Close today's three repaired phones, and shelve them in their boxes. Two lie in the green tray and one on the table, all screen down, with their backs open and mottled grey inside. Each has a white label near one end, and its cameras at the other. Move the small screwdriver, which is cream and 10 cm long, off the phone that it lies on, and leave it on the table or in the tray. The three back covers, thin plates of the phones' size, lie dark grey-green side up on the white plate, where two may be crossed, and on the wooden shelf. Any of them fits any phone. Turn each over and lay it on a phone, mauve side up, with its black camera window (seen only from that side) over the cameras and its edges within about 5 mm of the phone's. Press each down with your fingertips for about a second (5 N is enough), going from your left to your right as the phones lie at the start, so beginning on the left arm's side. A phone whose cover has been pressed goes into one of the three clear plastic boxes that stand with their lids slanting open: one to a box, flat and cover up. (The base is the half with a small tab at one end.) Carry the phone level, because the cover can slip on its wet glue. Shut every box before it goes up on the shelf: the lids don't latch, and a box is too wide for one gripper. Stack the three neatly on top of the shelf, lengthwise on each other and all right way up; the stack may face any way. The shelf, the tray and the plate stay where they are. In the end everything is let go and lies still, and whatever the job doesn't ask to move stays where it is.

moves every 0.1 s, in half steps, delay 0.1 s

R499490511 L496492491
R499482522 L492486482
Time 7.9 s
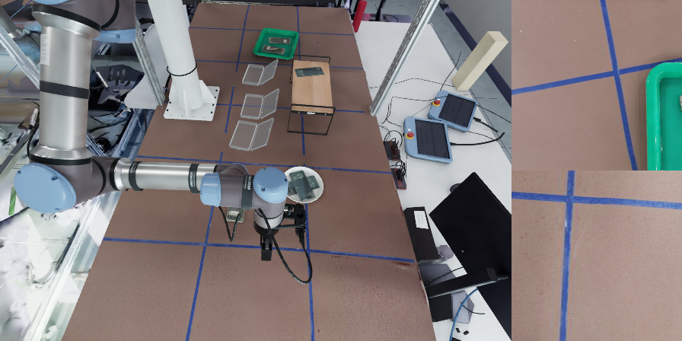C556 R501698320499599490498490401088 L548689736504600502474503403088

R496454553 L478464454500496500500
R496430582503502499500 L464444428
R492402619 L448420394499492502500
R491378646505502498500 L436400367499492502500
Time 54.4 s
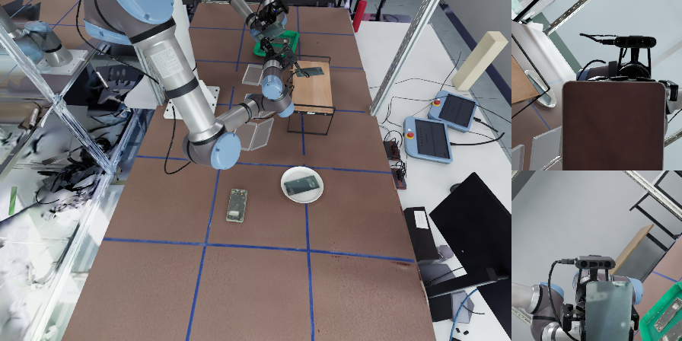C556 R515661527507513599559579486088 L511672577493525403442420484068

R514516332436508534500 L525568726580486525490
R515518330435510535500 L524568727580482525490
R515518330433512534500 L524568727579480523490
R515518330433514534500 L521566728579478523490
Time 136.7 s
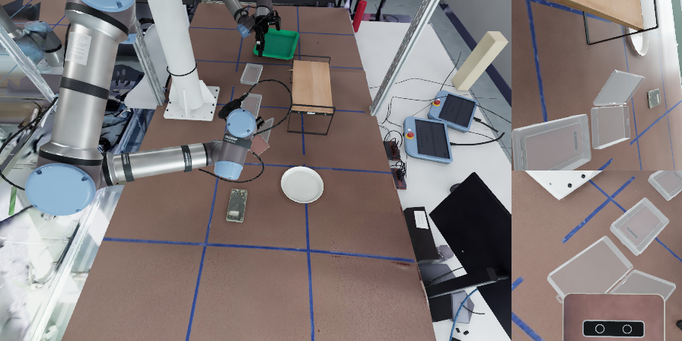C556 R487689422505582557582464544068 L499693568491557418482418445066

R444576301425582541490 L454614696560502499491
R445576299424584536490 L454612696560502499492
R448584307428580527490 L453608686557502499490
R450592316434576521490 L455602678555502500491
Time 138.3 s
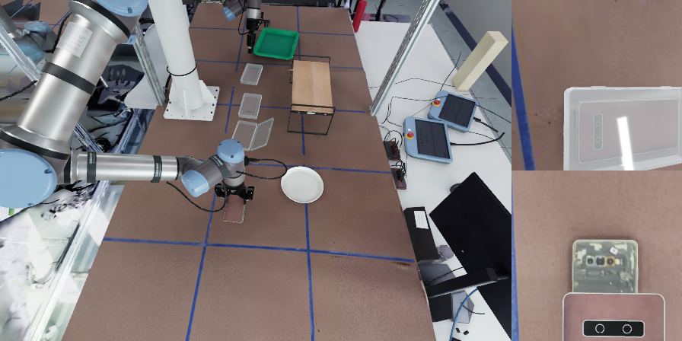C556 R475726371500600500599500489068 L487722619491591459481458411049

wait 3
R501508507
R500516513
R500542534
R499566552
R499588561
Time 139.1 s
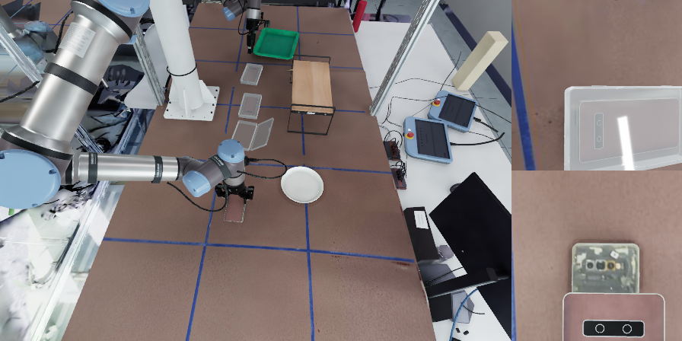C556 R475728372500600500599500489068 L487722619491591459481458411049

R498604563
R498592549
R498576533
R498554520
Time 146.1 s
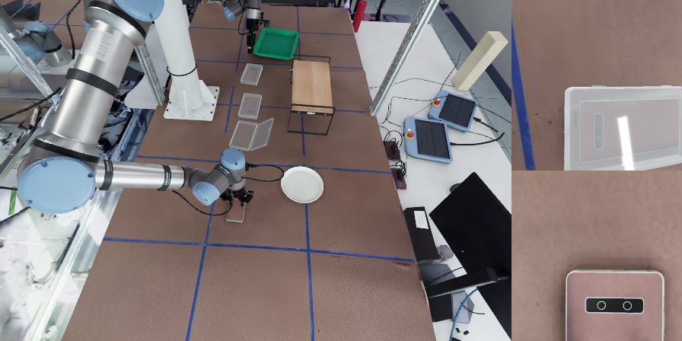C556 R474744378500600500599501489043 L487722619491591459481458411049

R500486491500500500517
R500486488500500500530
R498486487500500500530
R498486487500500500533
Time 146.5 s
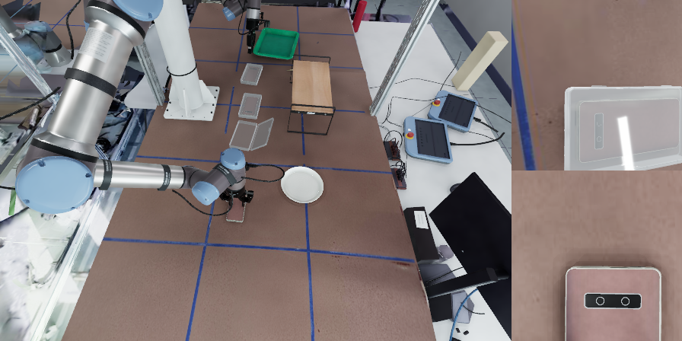C556 R475743377500600500599500489056 L487722619491591459481458411049

R498488487500500500525
R499490490500500500518
R498492492500500500512
R498494495500500500506
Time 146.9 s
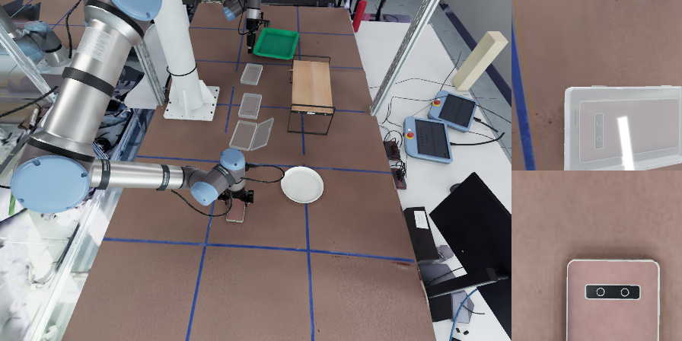C556 R474742375500600500599500489082 L487722619491591459481458411049

R499496497
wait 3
R501506507
R501512514
R502524526
R506534535
R504536530
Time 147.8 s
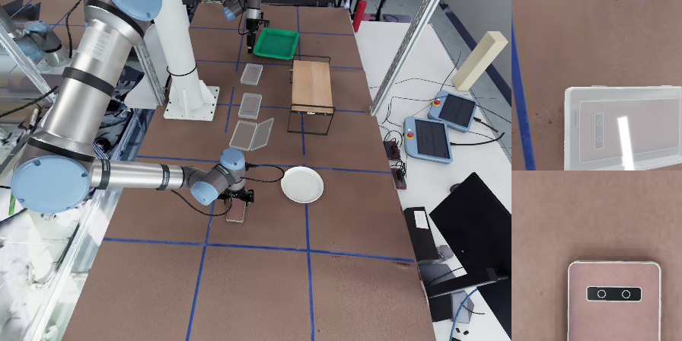C556 R474742376499600500599501489085 L487722619491591459481458411049

R503534524
R503526515
R501518510
R502510505500500500467
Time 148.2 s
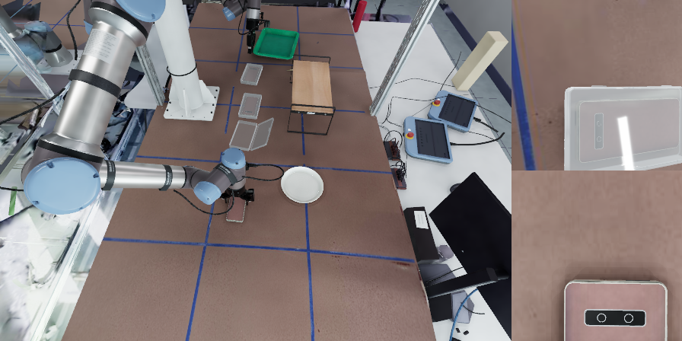C556 R475746379499600500599501489085 L487722619491591459481458411049

R503506504500500500467
R502504501500500500467
hold
R502502501500500500476
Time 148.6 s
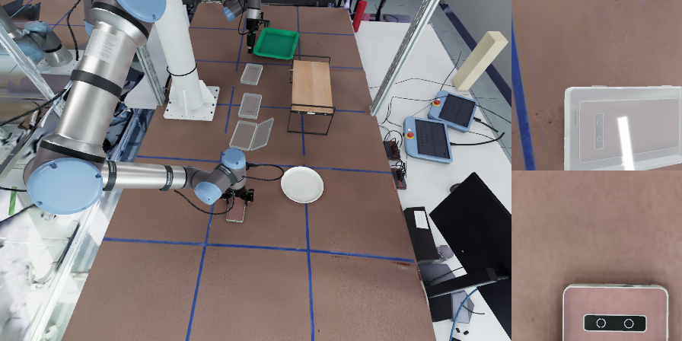C556 R475747380499600500599501489072 L487722619491591459481458411049

R500502500500500500483
R500502500500500500483
R500502500500500500483
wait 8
R500488500
R500474500
R500436500
R500400500
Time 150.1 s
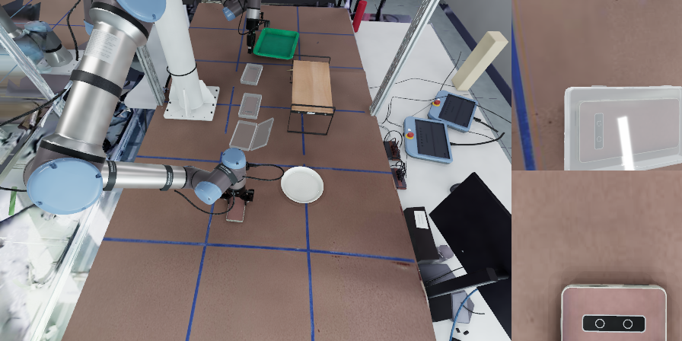C556 R475746380500600500599501489069 L487722619491591459481458411049

R498374504
R498358508
R499364531
R501376553500502500490
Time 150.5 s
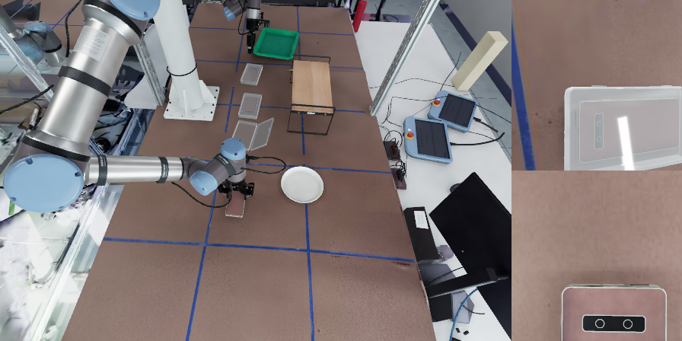C556 R475733380500600500599501489069 L487722619491591459481458411049

R504404593500504500490
R506428626500506500490
R509454660500508500490
R510472686501508498490
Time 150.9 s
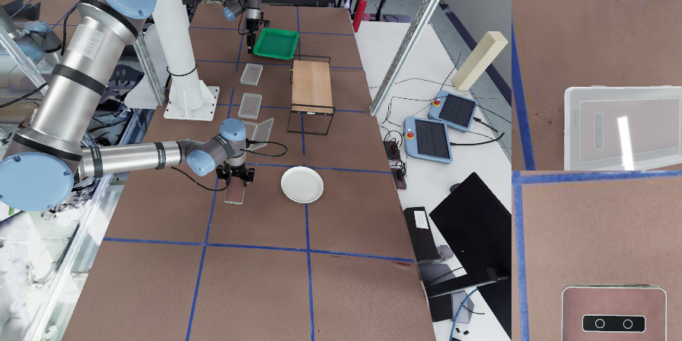C556 R475720390499600500599501488069 L487722619491591459481458411049

R511484702501508498490
R510492711501508498490
R510494715500508500490
R511496718500508500490
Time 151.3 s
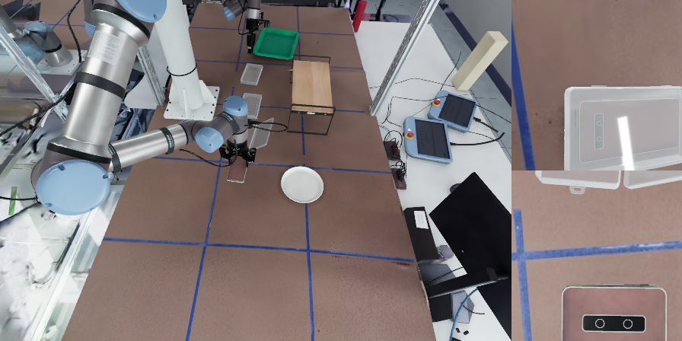C556 R477718413500600500599500484069 L487722619491591459481458411049

R511496718500508500490
R510496720500508500490
R511498718500508500490
R509498717500508500490
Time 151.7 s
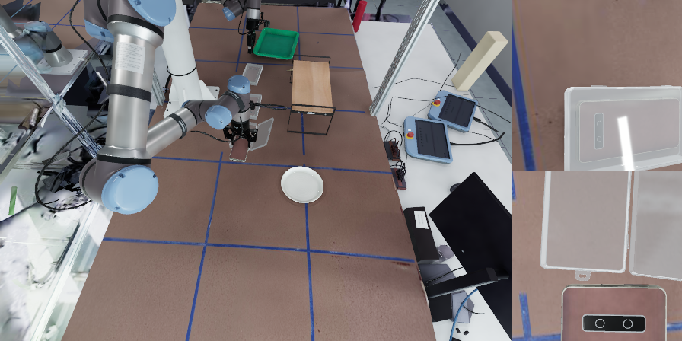C556 R479718439500600500598500481069 L487722619491591459481458411049

R510506704501508498490
R508516686498506499490
R506538651
R505558621
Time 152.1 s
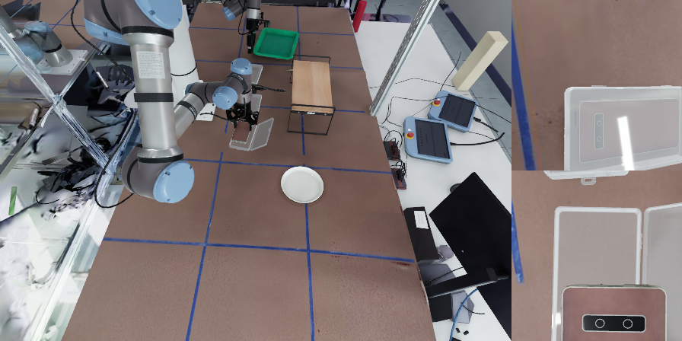C556 R480719463500600500598500478069 L487722619491591459481458411049

R503578586
R502592558
R502584538
R502572522
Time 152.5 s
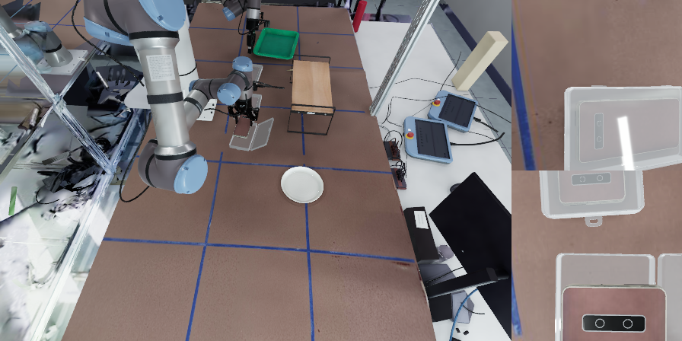C556 R481727475500600499597500477069 L487722619491591459481458411049

R500548512
R501530507
R500516504
R499508502
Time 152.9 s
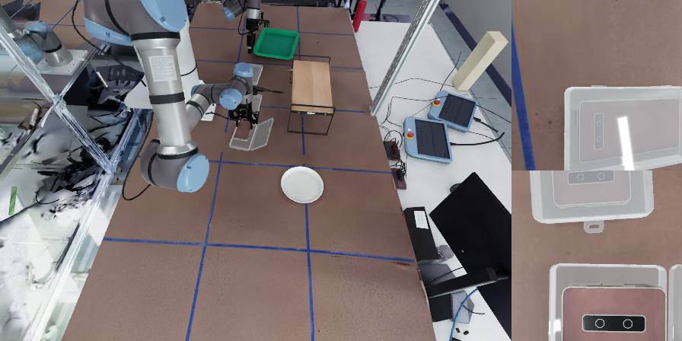C556 R481734477500600499597500477069 L487722619491591459481458411049

hold
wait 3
R498508499500502500490
R496516498
R495524497
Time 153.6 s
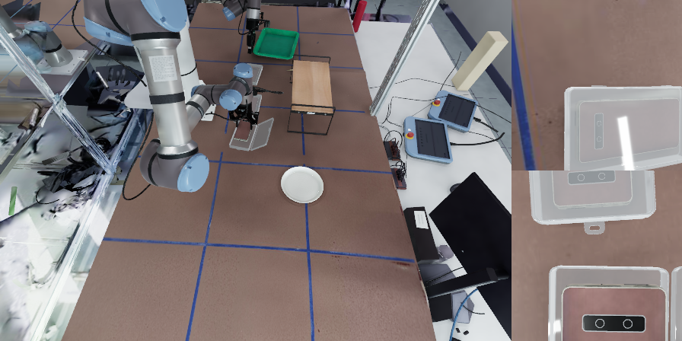C556 R481735478500600499597500477069 L487722619491591459481458411049

R493530496
R495536497
R495540497502500501490
R496544498
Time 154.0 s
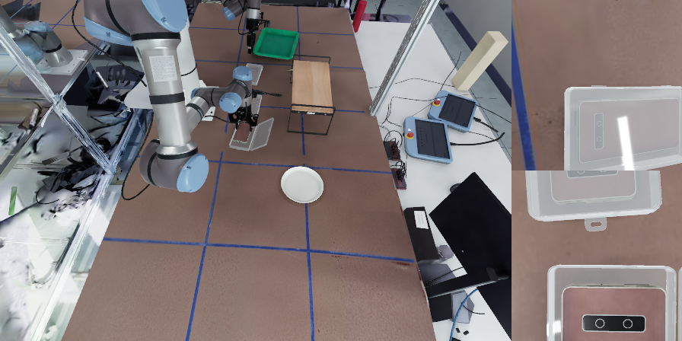C556 R480739477500600500597500476069 L487722619491591459481458411049

R498546499
R498540499
R498534499
R500522500500500500514
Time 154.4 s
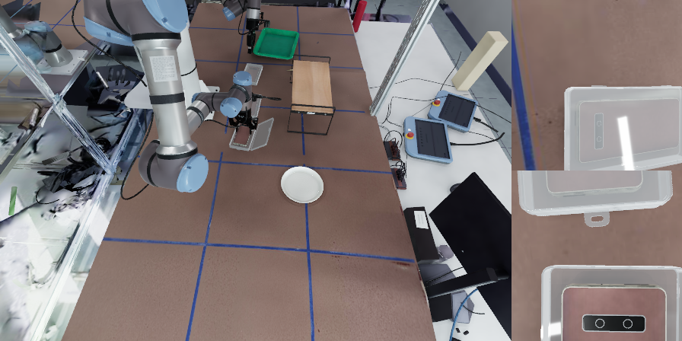C556 R480744477500600500597500476069 L487722619491591459481458411049

R500514500500500500506
R500506500500500500506
R500502500500500500506
R500500500500500500505
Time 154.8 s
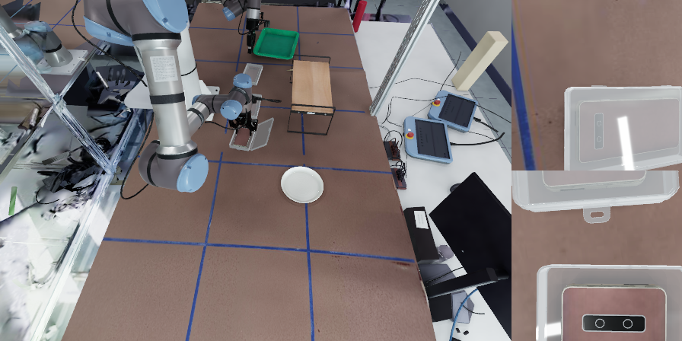C556 R479746477500600500597500476079 L487722619491591459481458411049

R500500500500500500495
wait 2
R500486500
R500472500
R505444498500500500510
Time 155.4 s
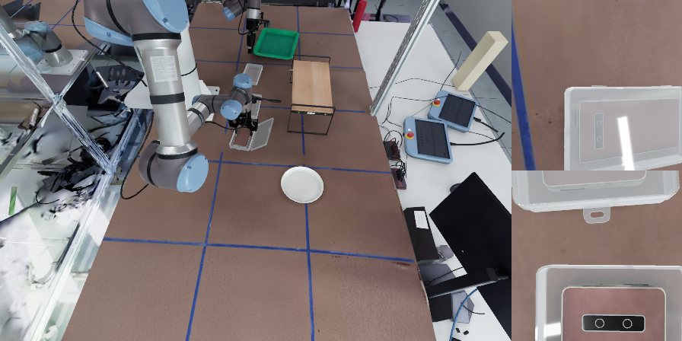C556 R479746477500600500597500476074 L487722619491591459481458411049

R508420498500500500510
R529404489500500500514
R545394479500500500514
R574396470500500500508
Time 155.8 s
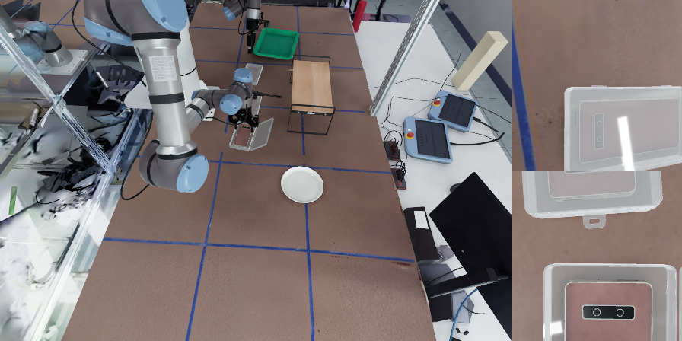C556 R481738477500600500597500476082 L487722619491591459481458411049

R594400462
R614422458
R630444457
R615486465
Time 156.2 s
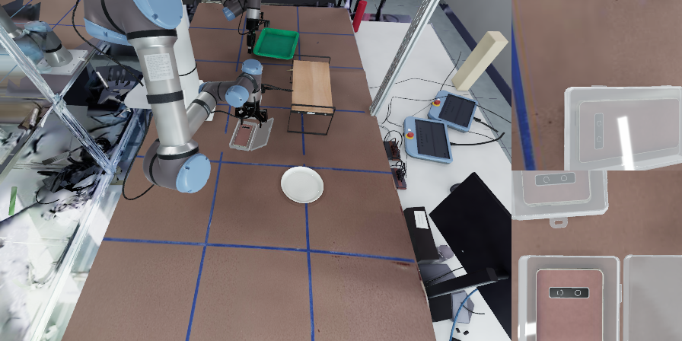C556 R491726473500600500597500476088 L487722619491591459481458411049

R596526470
R562564482
R535592490
R508580498
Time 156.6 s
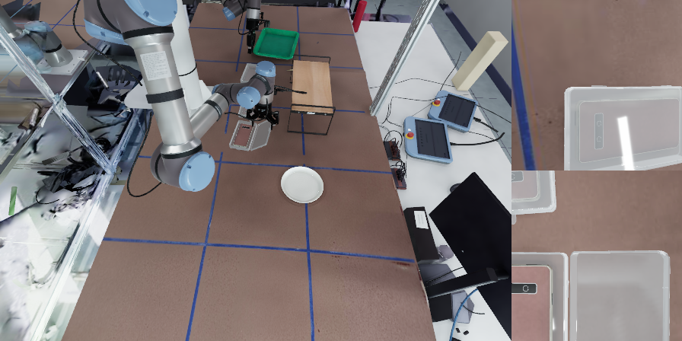C556 R503728469500600500597500476088 L487722619491591459481458411049

R487562502
R471524507
R462492507
R456468510
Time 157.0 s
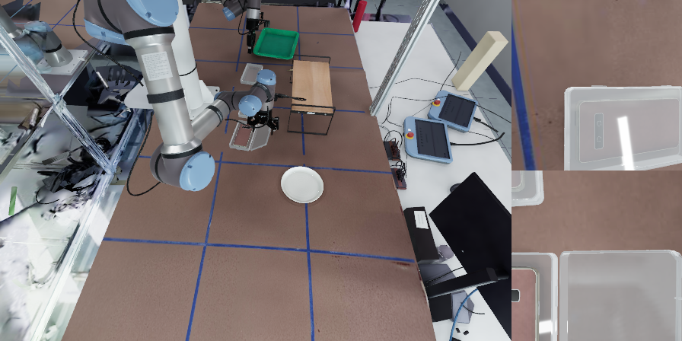C556 R503736469500600500597500476088 L487722619491591459481458411049

R450452512
R442446514
R434446516
R421450519
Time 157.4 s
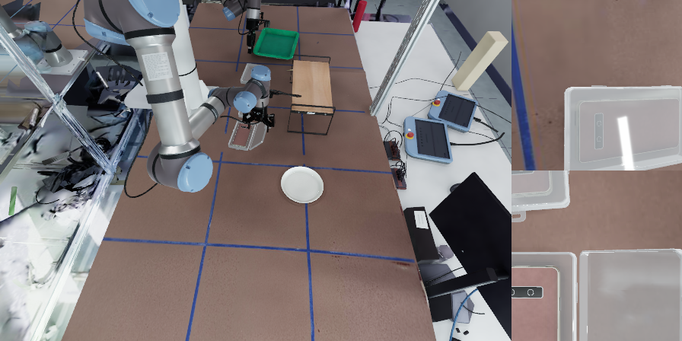C556 R497731470500600500597500476088 L487722619491591459481458411049

R412456520
R395474525
R383490527
R377516529
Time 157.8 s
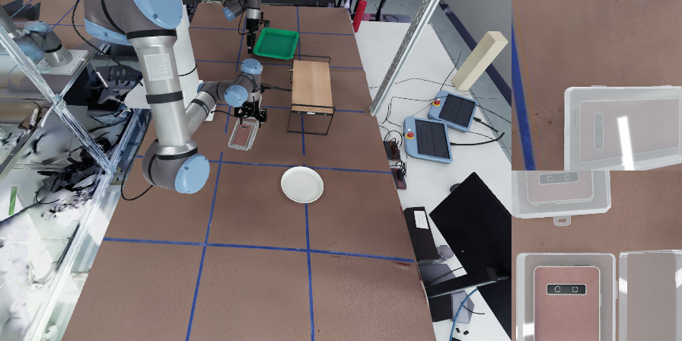C556 R487726473500600500597500476088 L487722619491591459481458411049

R375536530
R384562528
R394582527
R421586520
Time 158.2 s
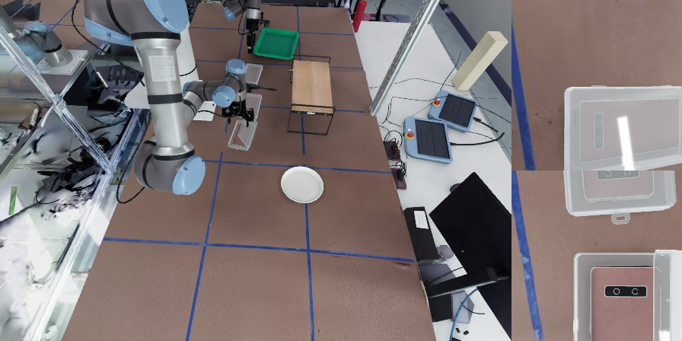C556 R472730477500600500597500476088 L487722619491591459481458411049

R440588513
R462570507
R477554504
R487534502
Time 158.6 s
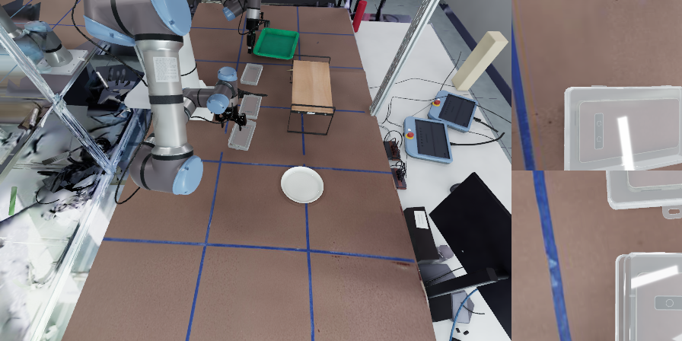C556 R464740479500600500597500476088 L487722619491591459481458411049

R493520501
R496512498
R498506499
hold
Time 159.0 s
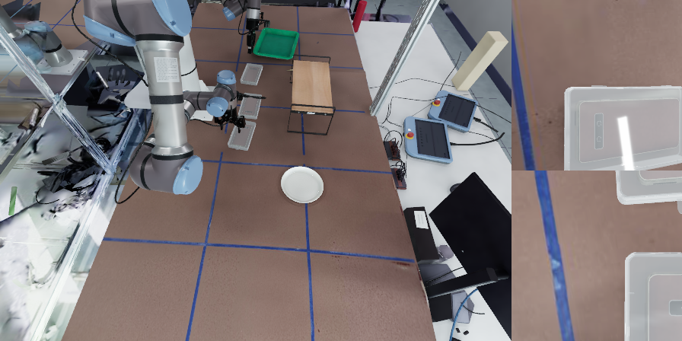C556 R463743479500600500597500476088 L487722619491591459481458411049

hold
hold
hold
hold
R500502500
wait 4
R501488498
R501474498
R501438503500502500500
R503402511503506499500
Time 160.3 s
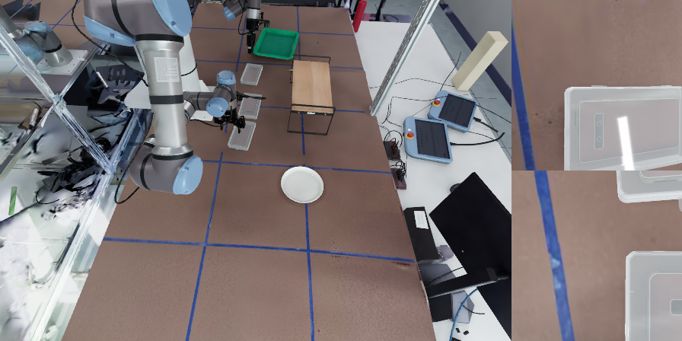C556 R463743479500600500597500476088 L487722619491591459481458411049

R516398554508524498500
R530406596513544498500
R542428644519564499490
R553448679523580499490
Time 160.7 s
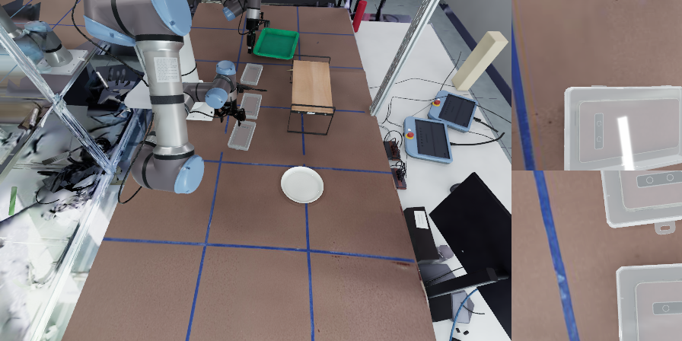C556 R464732484501600502595500468088 L487722619491591459481458411049

R561464702526590503485
R564474713529596505485
R566478721530598507485
R567478723531598510490
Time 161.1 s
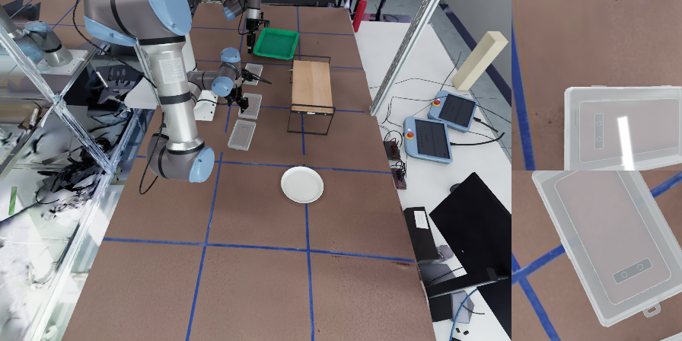C556 R471728507503599512578505437077 L487722619491591459481458411049

R567480723532598513487
R569478724533596515490
R569478724533596518487
R569478724534596521490
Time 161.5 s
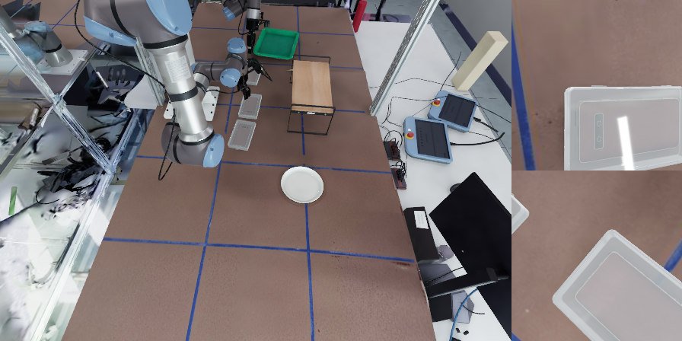C556 R479726533505597523546518413067 L487722619491591459481458411049

R567480716533590523487
R563480705532586524489
R557482679529574523490
R550484655525564521492
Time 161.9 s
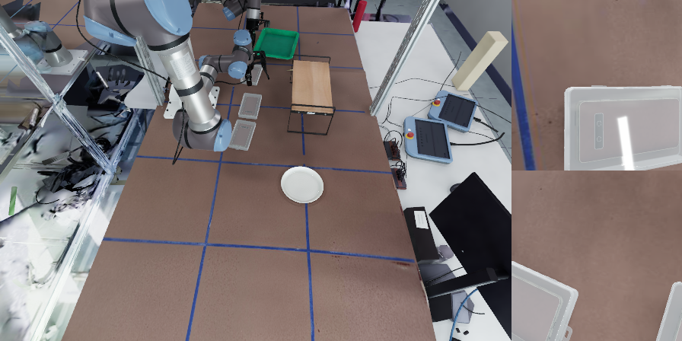C556 R486724559508594534508533406056 L487722619491591459481458411049

R538486619521548516495
R529488589516536513500
R519490556510524508500
R513492534506514506500
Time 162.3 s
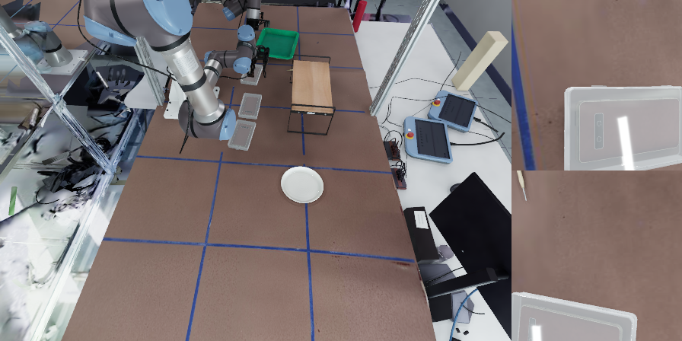C556 R491723575509591540485541410050 L487722619491591459481458411049

R508492518504508502500
R506494510
R504494505
R505494503
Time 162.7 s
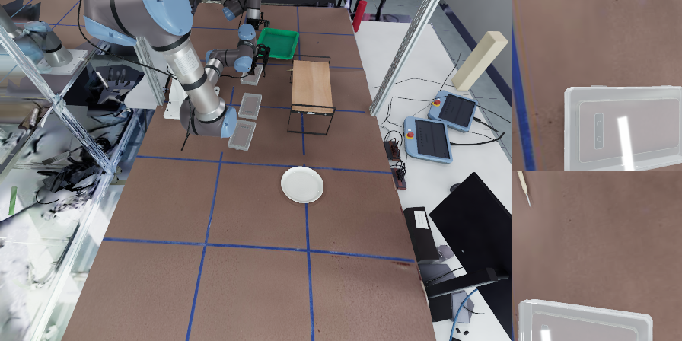C556 R492723578509591541480542412050 L487722619491591459481458411049

R504496502
R502496501
hold
hold
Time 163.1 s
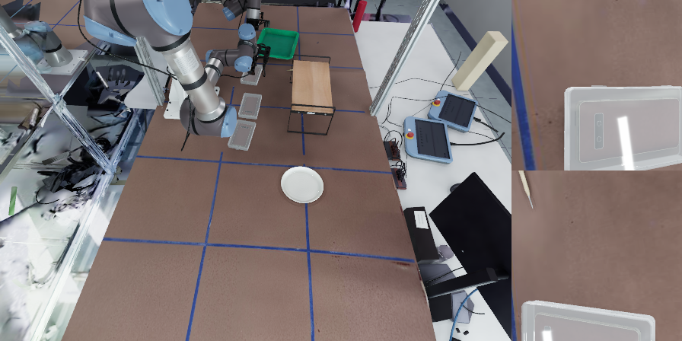C556 R492722578510590542480543412050 L487722619491591459481458411049

hold
R499514502 L499514497
R499528502 L499528497
R497558505 L498558495
R494586506 L498584492
R492600510 L499596490
R494604511 L499602490
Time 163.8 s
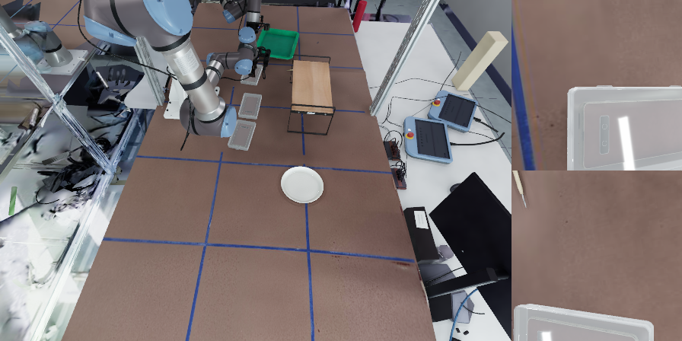C556 R493728578510590542480543412050 L487728618491591459481458411049

R494590511 L499588490
R497576510 L499574490
R497556510 L497554489
R497540510 L497538489
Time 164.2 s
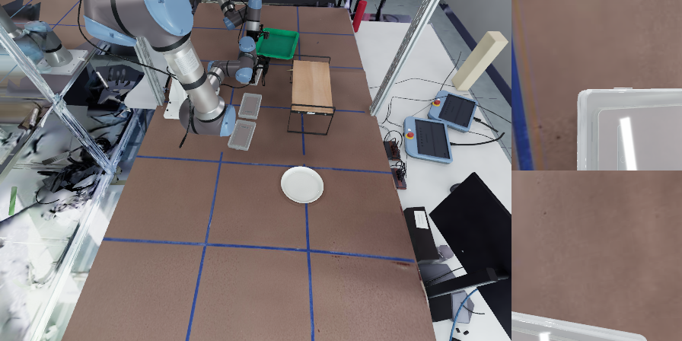C556 R492739579510590542480543412050 L487739617491591459481458411049

R498526512 L498524487
R497516514 L497514485
R499510515 L497506485
R498506517 L498504483
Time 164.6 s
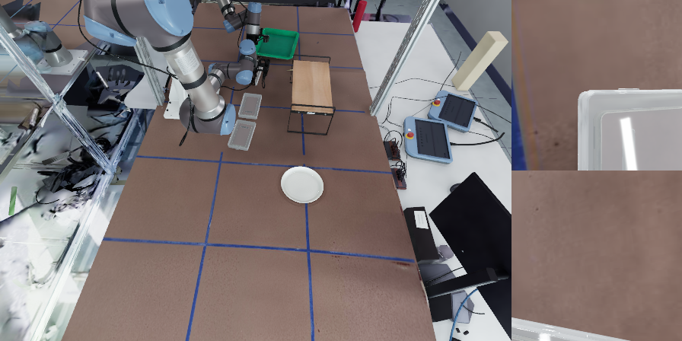C556 R493742581510590542480543412050 L487742616491591459481458411049

R498506512 L498502487
R496502511 L498500487
R494500511 L498498487
R495498509 L497498489
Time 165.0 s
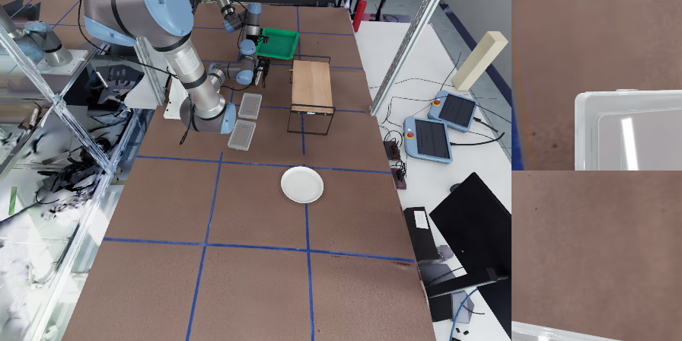C556 R493743581510591541480542412050 L487743615491591460481459411050

R493498508 L497496489
R500500500 L500500500500500500500
hold
R499496490 L500496509
R496492482 L502490517
R497492480 L501490519
R496496482 L502490517
R497500485 L500494512
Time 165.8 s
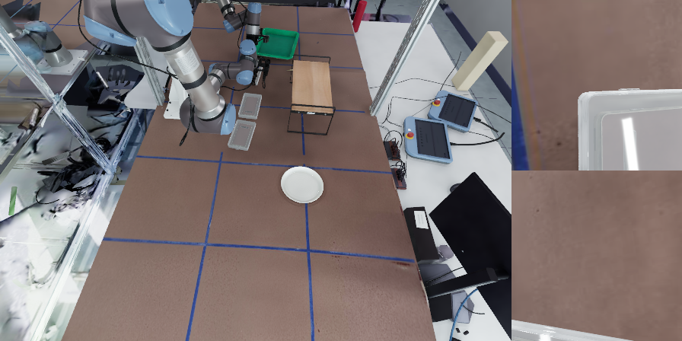C556 R493742580510590542480543412050 L487743617491591460481459411049

R498502492 L501496507
R498502495 L501496503
R497502496
R497502496
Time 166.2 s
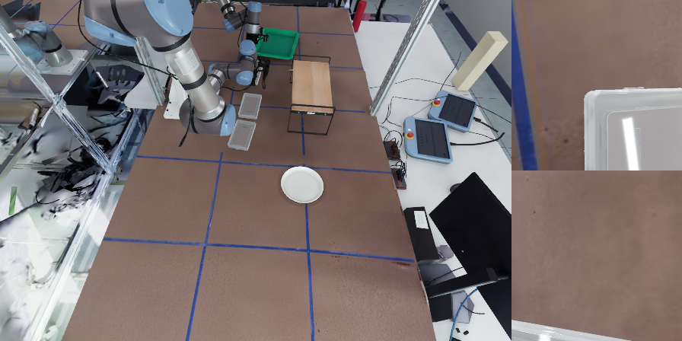C556 R493742579510590542480543412050 L487742618491591460481459411049

hold
hold
hold
hold
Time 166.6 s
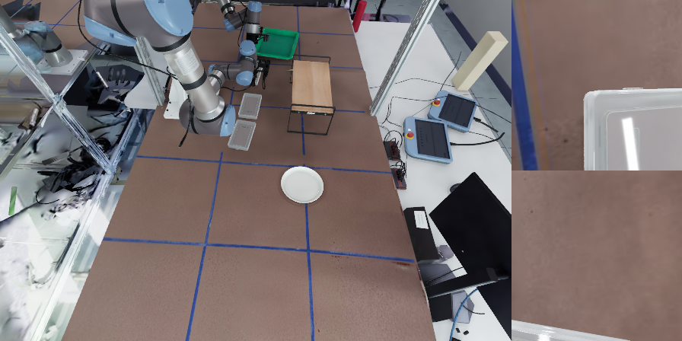C556 R493742579510590542480543412050 L487742618491591460481459411049

hold
R499502506 L497504496
R499504511498498499500 L497506494498498499500
R497506514 L496508491
R498508517497496501500 L495510488
R498506517 L497510489
R499504515 L498508487
R497502514 L500506488
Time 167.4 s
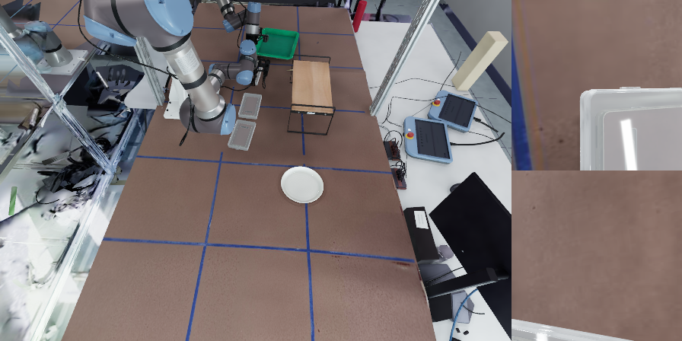C556 R492743581509591541481542411050 L486743616491591459482458411049

R498502512 L500504488
R499500511 L500502491
R498500508 L500502496
R499500506 L500502496
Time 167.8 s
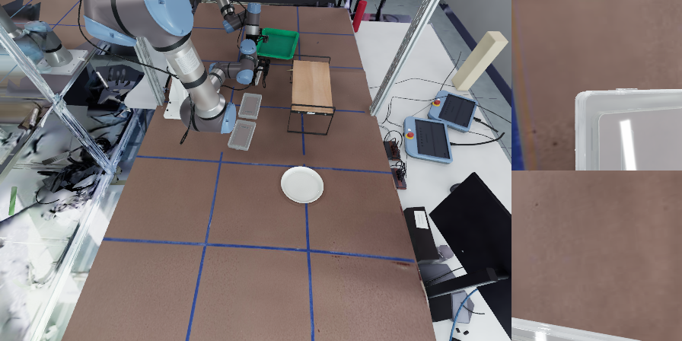C556 R492743581509591540481541411050 L486743615492591459482458411049

R497498505 L499502497
R497498505
R497498505
R497498505
R497498505
R497498505
R497498505
R498498508503498499500 L499500493497500501500
R497496510505498498500 L500498491495500502500
R497494514505498498500 L500496488493500501500
R496494516508500498500 L499494486492500502500
R497494514507500499500 L499494486493500501500
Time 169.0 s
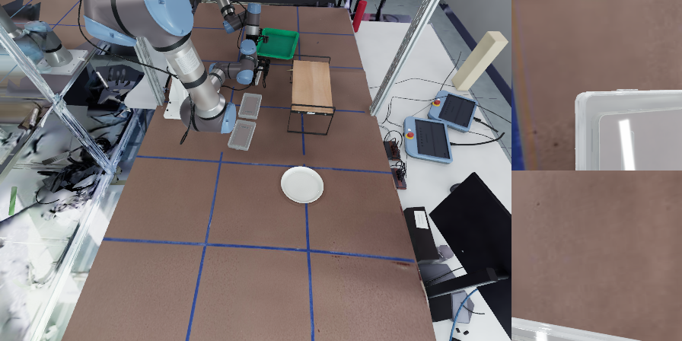C556 R493743582509591541482542411050 L486743616491591458482458411050

R497494514 L499494486493500501500
R495494513 L499494486
R500500500500500500500 L500500500500500500500
hold
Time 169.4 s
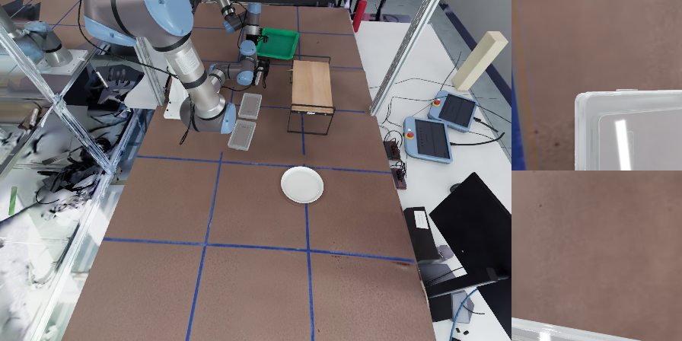C556 R493743582509590542482543412051 L486743616491590457483456412050

R501494494 L499500511
R500494491 L498498512
R500492491 L500498513
R502494492 L500500512
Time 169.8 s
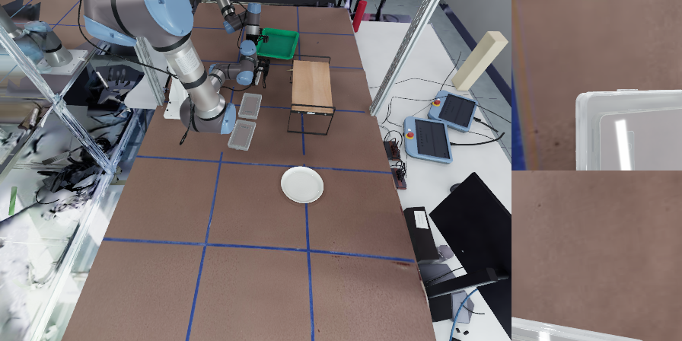C556 R493743581509590542482543412050 L486743616491590457483456412049

R503496495 L501500507
R502498496 L500500504
hold
hold
